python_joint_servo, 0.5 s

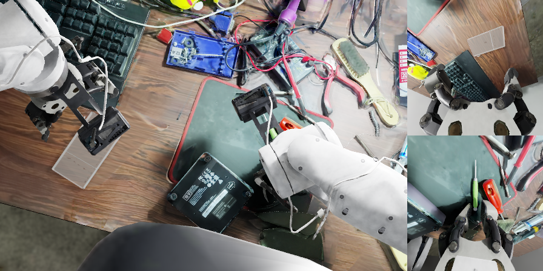R joints -19 -56 -3 -103 -30 33 72, 378 -93 31, 23 2 -97, 65 -75 13, 22. L joints -36 -35 50 -111 64 -55 -7, 335 256 142, -8 -15 -99, -82 57 -2, 119. Camera 184 5 1008, 18 5 -98, 26 -97 0
right.servo_j([-0.338, -0.974, -0.051, -1.794, -0.528, 0.581, 1.263])
right.gripper.move(0.022)
left.servo_j([-0.620, -0.603, 0.881, -1.945, 1.124, -0.952, -0.126])
left.gripper.move(0.119)

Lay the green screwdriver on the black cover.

right.servo_j([-0.334, -0.986, -0.088, -1.760, -0.502, 0.588, 1.219])
left.gripper.move(0.120)
